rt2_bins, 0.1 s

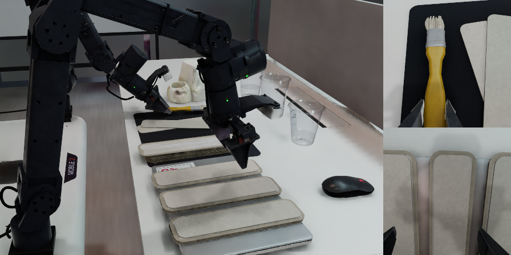R 376 -216 106, 24 2 -97, 9 -100 0, 80. L 315 263 24, 76 -4 -65, -6 -100 -1, 22. Camera 143 -899 475, 19 90 -40, 98 -21 0

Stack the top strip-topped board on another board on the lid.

0 128 128 128 128 128 128 23 127 128 123 128 128 129 255
